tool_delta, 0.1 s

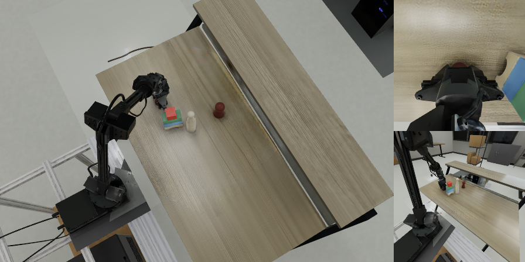R -118 1088 437, 1 100 0, 49 0 -87, 32. Camera 1105, 1 96 29, 100 -1 0

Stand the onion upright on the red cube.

R498500478500501500468
